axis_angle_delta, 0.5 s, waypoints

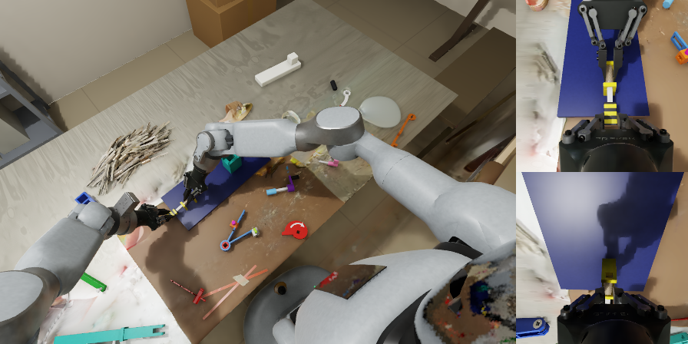R 547 162 54, -8 59 -80, -98 -18 -3, 13. L 535 229 54, 8 -50 -86, -98 -18 1, 19. Camera 138 129 960, 36 -24 -90, -55 -83 0

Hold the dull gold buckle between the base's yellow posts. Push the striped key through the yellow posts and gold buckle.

right position: 0.0 0.1 0.0; rotation: 0.50 -0.82 -0.28 0.7; gripper: 0.0
left position: 0.3 -1.3 0.2; rotation: -0.75 -0.42 -0.50 1.6; gripper: 0.0
